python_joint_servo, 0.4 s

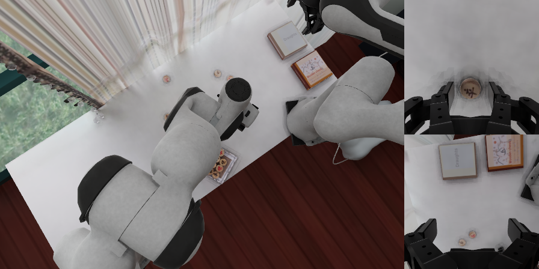R joints -46 -57 -21 -160 -18 104 63, 272 -419 312, 0 1 -100, -99 15 0, 85. L joints -6 28 2 -124 -3 152 46, 187 -144 25, -1 1 -100, -35 94 1, 42. Camera 69 54 1061, 10 -8 -99, -56 -83 1
right.servo_j([-0.799, -0.995, -0.368, -2.787, -0.312, 1.811, 1.105])
right.gripper.move(0.085)
left.servo_j([-0.105, 0.497, 0.042, -2.167, -0.047, 2.657, 0.804])
left.gripper.move(0.042)

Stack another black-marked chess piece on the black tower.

left.servo_j([-0.104, 0.501, 0.042, -2.167, -0.041, 2.665, 0.799])
left.gripper.move(0.000)
